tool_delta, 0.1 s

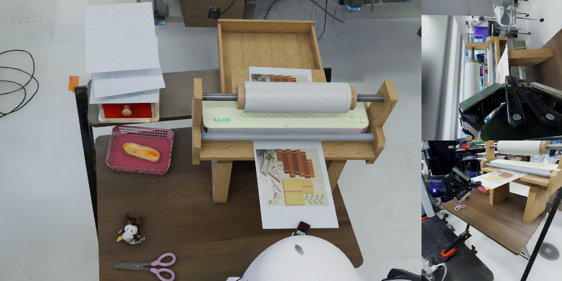R 231 859 352, 48 7 88, -2 100 -7, 2. Camera 1093, 5 84 54, 100 -6 0

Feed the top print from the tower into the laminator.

R492499512500500497499
